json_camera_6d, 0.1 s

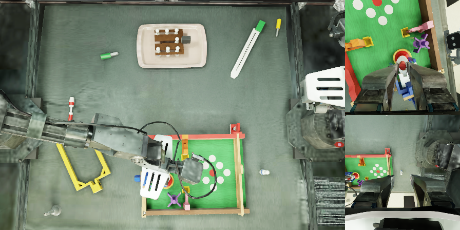R 284 -19 537, -2 19 98, 100 0 2, 29. L -19 162 742, 22 45 86, -23 89 -40, 11. Camera 858, 2 -18 -98
{"right": {"position": [0.284, -0.019, 0.537], "rotation": [-0.004, -0.982, 0.191, 1.000, 0.000, 0.021], "gripper": 0.029}, "left": {"position": [-0.019, 0.162, 0.742], "rotation": [0.947, 0.110, -0.302, -0.231, 0.887, -0.401], "gripper": 0.011}}

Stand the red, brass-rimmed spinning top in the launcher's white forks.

{"right": {"position": [0.284, -0.019, 0.538], "rotation": [-0.003, -0.982, 0.190, 1.000, 0.001, 0.022], "gripper": 0.030}, "left": {"position": [-0.022, 0.162, 0.741], "rotation": [0.945, 0.117, -0.307, -0.238, 0.888, -0.393], "gripper": 0.000}}
